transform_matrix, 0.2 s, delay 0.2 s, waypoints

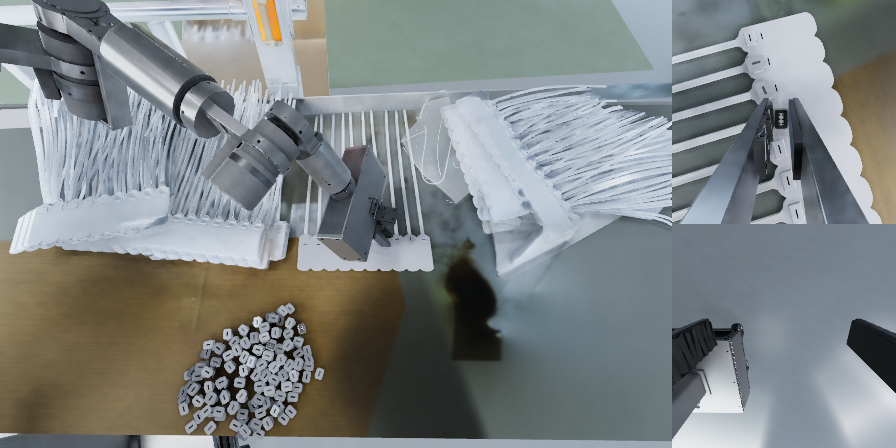R 416 -525 110, 1 0 -100, 0 -100 0, 96. L 707 169 31, 41 -28 -87, -57 -82 0, 11. Camera 555 -1 556, 13 40 -91, 94 -33 -1
right matrix: 1.000 0.003 0.013 0.416 0.003 -1.000 0.003 -0.525 0.013 -0.003 -1.000 0.110; gripper: 0.096
left matrix: 0.710 -0.572 0.409 0.707 -0.497 -0.820 -0.284 0.169 0.498 -0.001 -0.867 0.031; gripper: 0.011

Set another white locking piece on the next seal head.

left matrix: 0.715 -0.562 0.417 0.712 -0.486 -0.827 -0.281 0.176 0.503 -0.002 -0.864 0.029; gripper: 0.000
